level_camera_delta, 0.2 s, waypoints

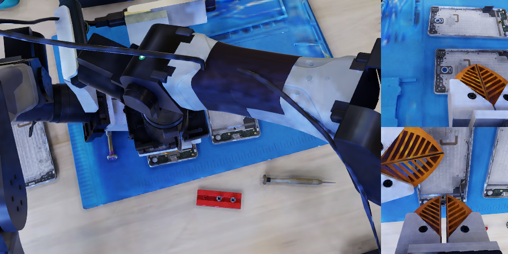R -29 738 230, 1 100 -1, 98 0 21, 6. L -62 754 306, 86 47 19, 21 0 -98, 0. Camera 771, 0 94 33, 100 0 0

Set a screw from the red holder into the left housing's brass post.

R500506500500500500497 L496508498498500505500
